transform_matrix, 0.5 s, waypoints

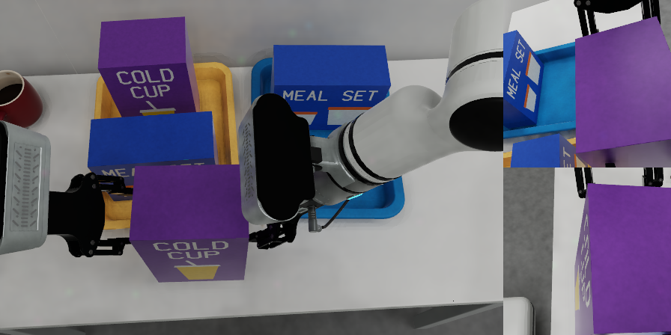R 280 3 252, 10 42 -90, 100 -5 9, 50. L 286 160 255, 21 -57 -80, -96 4 -28, 51. Camera 98 24 772, 42 -3 -91, -7 -100 0
right matrix: 0.006 0.995 0.097 0.280 0.908 -0.047 0.417 0.003 0.420 0.086 -0.904 0.252; gripper: 0.050
left matrix: -0.189 -0.960 0.208 0.286 -0.824 0.040 -0.565 0.160 0.534 -0.278 -0.798 0.255; gripper: 0.051

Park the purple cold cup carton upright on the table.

right matrix: -0.015 0.994 0.110 0.274 0.884 -0.039 0.465 0.068 0.467 0.104 -0.878 0.242
left matrix: -0.182 -0.963 0.197 0.273 -0.810 0.033 -0.585 0.193 0.557 -0.266 -0.786 0.237; gripper: 0.050
